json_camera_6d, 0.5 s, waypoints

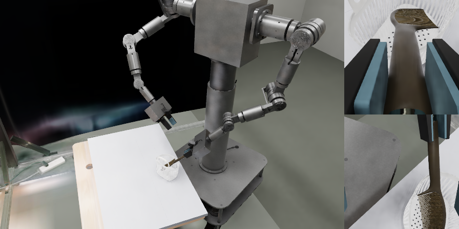R -6 55 1554, 62 78 6, -44 40 -80, 50. L 80 209 1526, -69 54 48, 15 -54 83, 16. Base. Camera 1201, 0 -83 -56
{"right": {"position": [-0.006, 0.055, 1.554], "rotation": [0.652, -0.475, -0.591, -0.436, 0.403, -0.805], "gripper": 0.050}, "left": {"position": [0.080, 0.209, 1.526], "rotation": [-0.704, -0.647, -0.292, 0.152, -0.539, 0.828], "gripper": 0.016}, "base": [0.000, 0.000, 0.000]}

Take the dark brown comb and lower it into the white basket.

{"right": {"position": [-0.006, 0.055, 1.554], "rotation": [0.652, -0.475, -0.591, -0.435, 0.404, -0.805], "gripper": 0.050}, "left": {"position": [0.071, 0.224, 1.537], "rotation": [-0.701, -0.650, -0.293, 0.152, -0.538, 0.829], "gripper": 0.016}, "base": [0.000, 0.000, 0.000]}
